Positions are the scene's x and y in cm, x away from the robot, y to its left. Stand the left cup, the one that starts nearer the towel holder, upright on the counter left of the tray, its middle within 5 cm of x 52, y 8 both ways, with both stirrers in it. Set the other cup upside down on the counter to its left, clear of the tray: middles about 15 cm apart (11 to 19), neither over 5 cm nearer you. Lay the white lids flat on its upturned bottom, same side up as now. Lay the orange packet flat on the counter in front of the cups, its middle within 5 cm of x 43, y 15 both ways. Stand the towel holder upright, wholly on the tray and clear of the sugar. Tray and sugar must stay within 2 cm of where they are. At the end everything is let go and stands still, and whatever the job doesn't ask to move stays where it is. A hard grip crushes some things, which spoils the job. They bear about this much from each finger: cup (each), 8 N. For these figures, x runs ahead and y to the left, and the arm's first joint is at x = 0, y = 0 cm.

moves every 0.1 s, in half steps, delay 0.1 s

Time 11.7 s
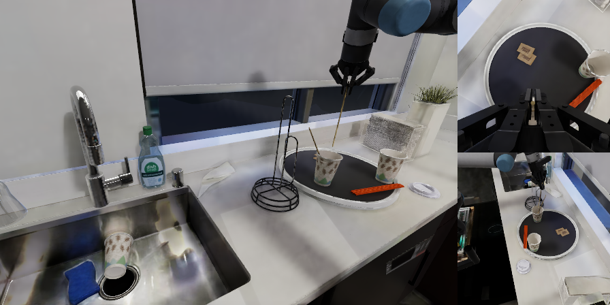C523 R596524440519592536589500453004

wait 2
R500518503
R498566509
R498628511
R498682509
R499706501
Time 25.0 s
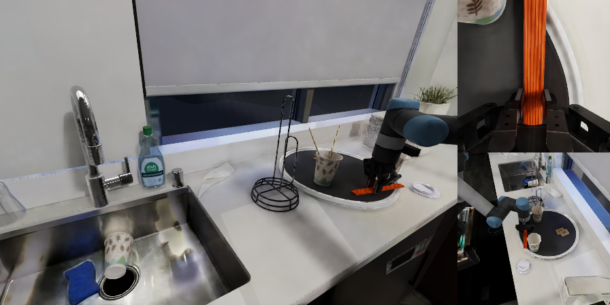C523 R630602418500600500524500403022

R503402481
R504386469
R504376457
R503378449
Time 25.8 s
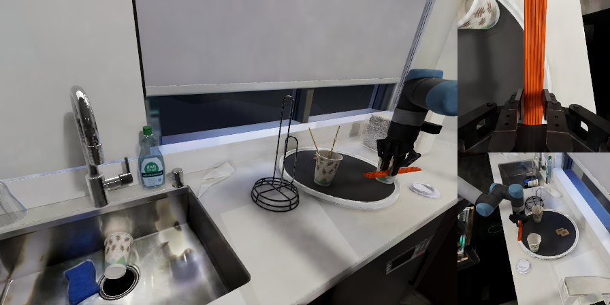C523 R630579410500600500524500403022

R500480492
R500488497
R500492497
R500494500
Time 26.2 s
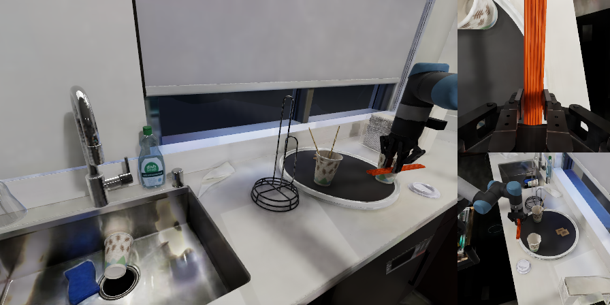C523 R631577409500600500524500403022

R500496500
hold
hold
hold
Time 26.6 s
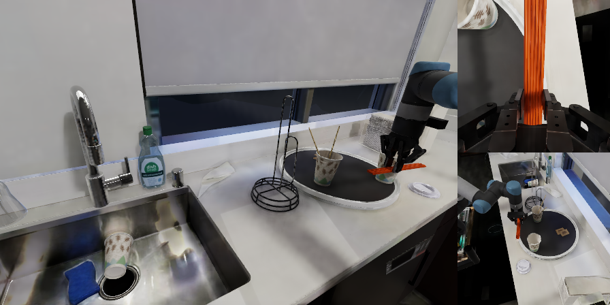C523 R631576408500600500524500403022

hold
R480506495
R427524480500494500490
R352548449500488503490
R273574405500480503490
R302566412500482503490
R263580369499478504490
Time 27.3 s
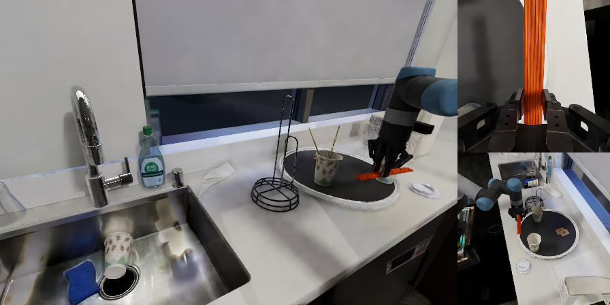C523 R616580404499600500529500404022

R323560394497484503490
R293574350497480503490
R345556379497484503490
R323570338497482503490
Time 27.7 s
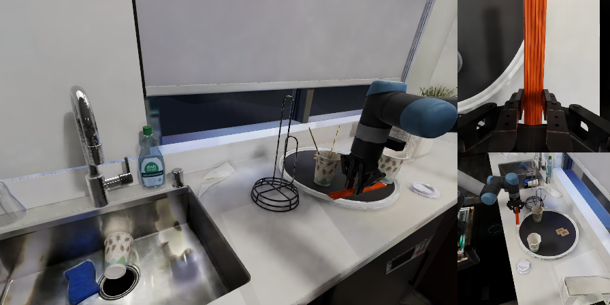C523 R591589390498600500536500407022

R322574309497480503490
R360560341497484503490
R374558338497484503490
R407544367499486501490
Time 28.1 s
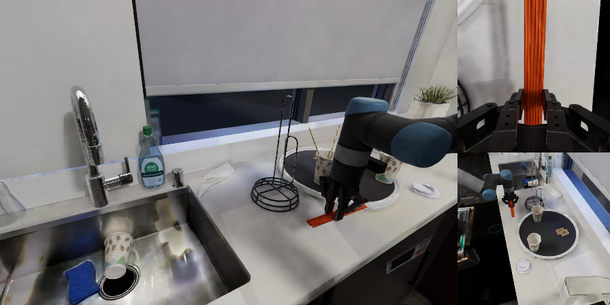C523 R571596371497600499543500410022

R437532403499490501490
R463520437499494501490
R480512463
R491508481
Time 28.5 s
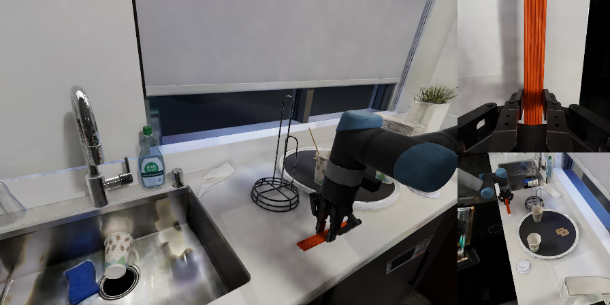C523 R563600359496600498547500412022

R495506488
R498504493
R498502496
hold
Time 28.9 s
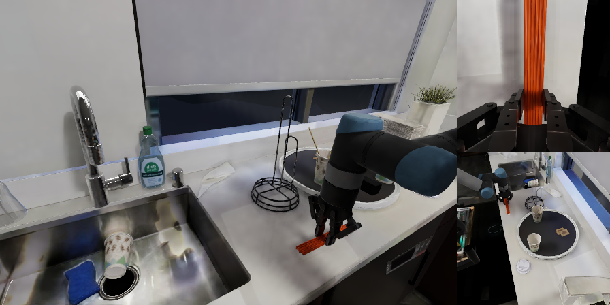C523 R562601357496600498547500412022

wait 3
R500506500
R500510500
R500514500
R500516500
R500516500
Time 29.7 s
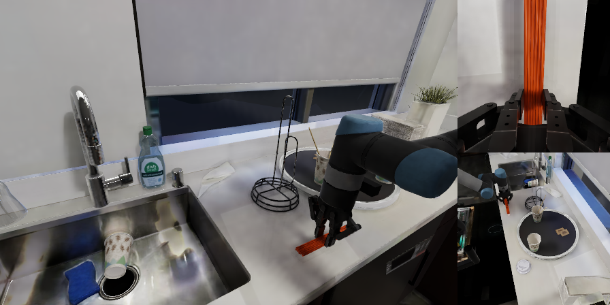C523 R562602357496600498547500412022

R500516500
R500516500
R500516500
R500514500
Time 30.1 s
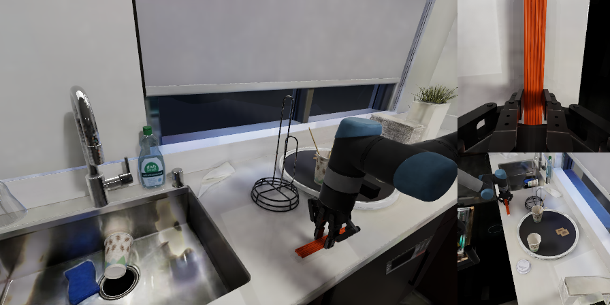C523 R561603357496600498547500412022

R501514499
R501512499
R501512499
R501512501
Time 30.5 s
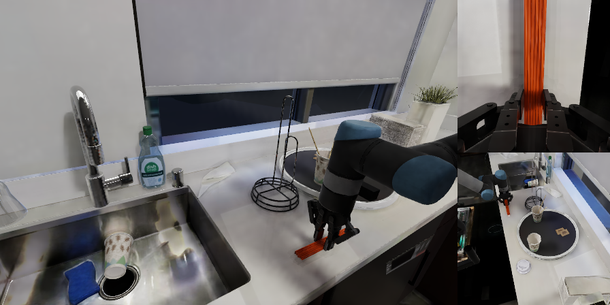C523 R561605357496600498547500412022

R501512501
R501512501
R501512501
R500510500
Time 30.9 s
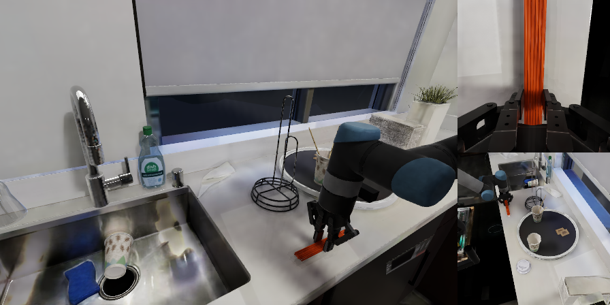C523 R561606357496600498547500412022

R500510500
R500510500
R501508501
R503508500
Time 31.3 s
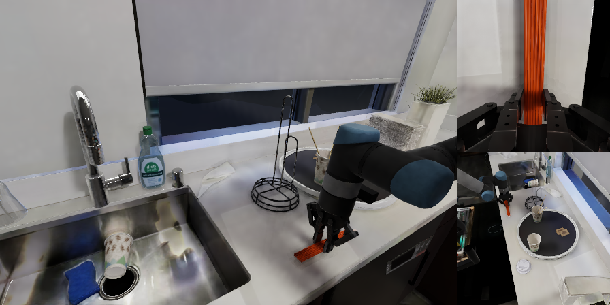C523 R561607357496600498547500412022

R503506500
R501504499
hold
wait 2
R501502501500500500540
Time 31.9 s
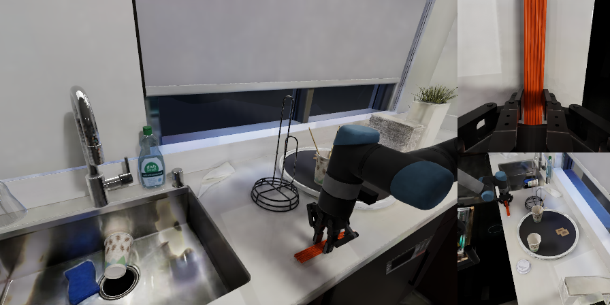C523 R562607356496600498547500412022

R501502501500500500540
R501500501500500500540
R501500501500500500540
R500500500500500500540
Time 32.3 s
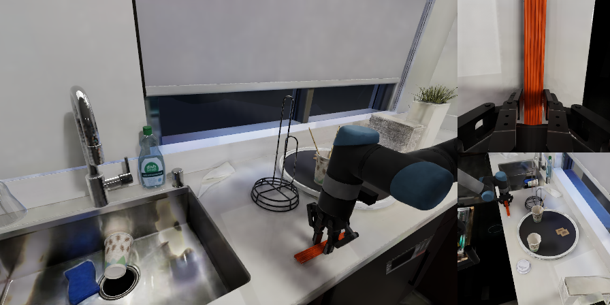C523 R562607357496600498547500412033

R500500500500500500540
R500500500500500500529
R500500500500500500523
R500500500500500500522
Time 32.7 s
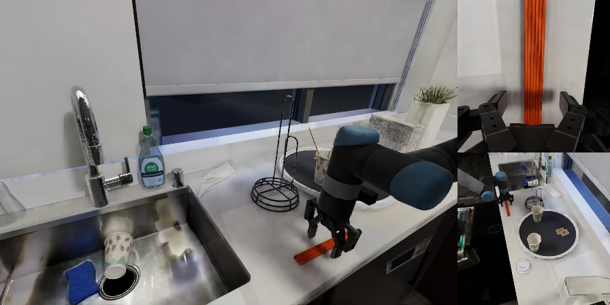C523 R562607357496600498547500412068

R500500500500500500513
hold
hold
hold
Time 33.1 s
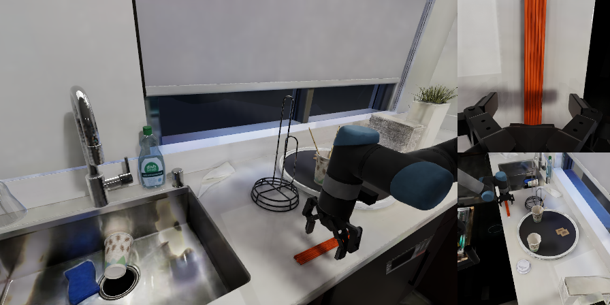C523 R562607357496600498547500412085

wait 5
R500478500
R500456500
R499428501
R499406501
R499420501
R499442501
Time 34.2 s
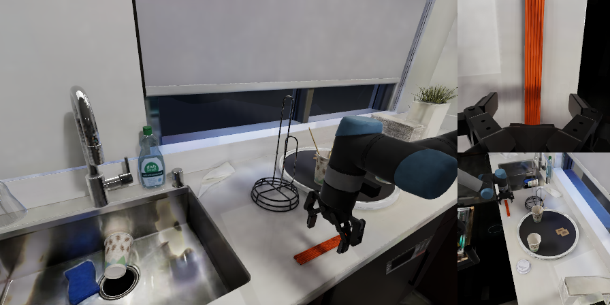C523 R562601356496600497547499412085

R499464501
R499480501
R499488501
R499492501
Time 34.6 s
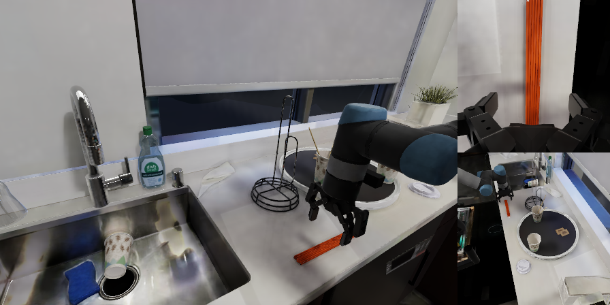C523 R562596356496600497547499412085

R499494501
R499496501
hold
hold
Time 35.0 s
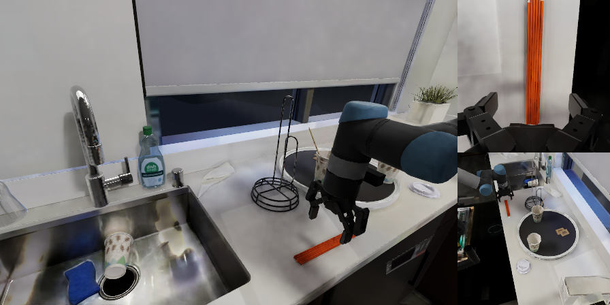C523 R562595357496600498547500412085

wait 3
R500502497
R498506490494506503500
R496510480488512508500
R494514465478522512500
R492516452468532517500
R488516438459544522500
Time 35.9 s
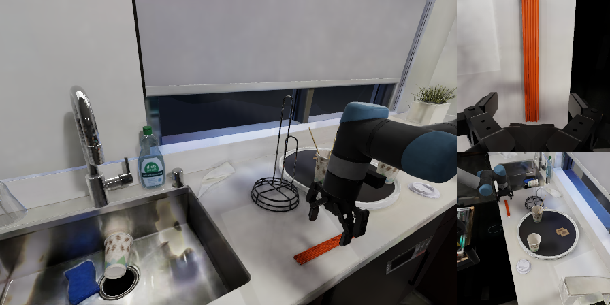C523 R561595355493600494544497410085

R482512427449554527500
R475504421439564531500
R468494417431574535500
R459480420424582536500
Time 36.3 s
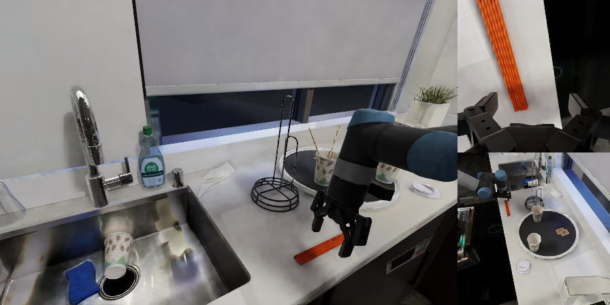C523 R559597347480595477525483405085

R454462429416590540500
R448446442410598540500
R444428460403604542500
R444412484397608542500
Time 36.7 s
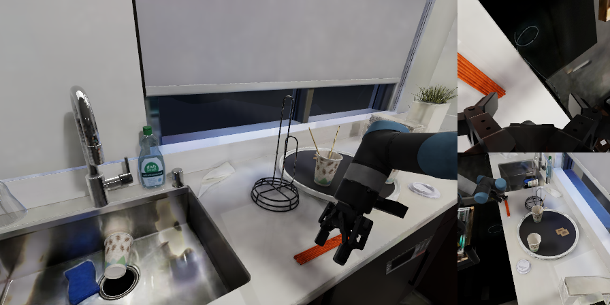C523 R553593338453579460496453412085

R448400513393610544500
R457392542389612545500
R471388571388612547500
R489388598385612550500
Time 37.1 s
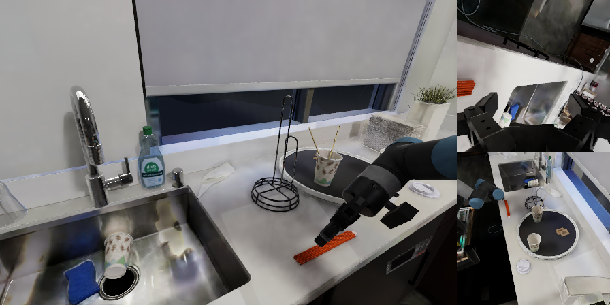C523 R547582337422549460475418448085

R509392621386610551500
R532402640388606552500
R554414652392604554500
R574428656397598555500
